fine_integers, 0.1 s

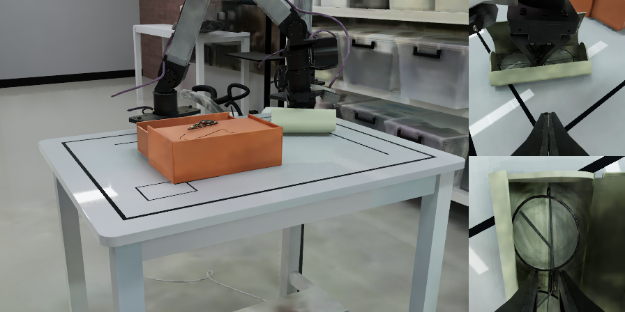R 282 -89 25, 8 9 -99, 68 -73 -1, 16. L 194 5 76, 52 -72 -46, -81 -58 0, 0. Camera 1053 -1210 357, -64 71 -30, 74 67 0
28217,-8901,2534,-28718,-11317,-1630,1562,19353,519,7607,20809,-10724,12679,0

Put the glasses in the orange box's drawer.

28217,-8901,2534,-28718,-11317,-1630,1086,19357,512,7623,20803,-10720,12685,0
